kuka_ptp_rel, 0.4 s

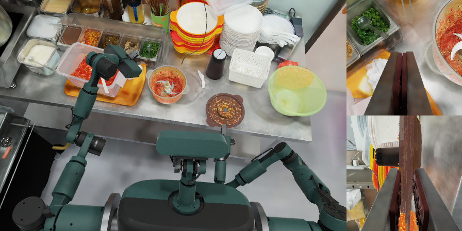R joints -9 85 132 87 -34 -123 43, 434 -181 44, 100 -10 -1, -1 -1 -100, 8. L joints -21 95 -67 -61 -31 86 17, 661 219 179, 53 -41 -74, -71 -70 -12, 0. Camera -4 42 1100, 41 1 -91, 6 -100 2

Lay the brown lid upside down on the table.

R: PTP_REL {A1 -0.39, A2 -0.02, A3 0.16, A4 -0.59, A5 -0.20, A6 0.31, A7 0.21}
R: GRIP(0.0)
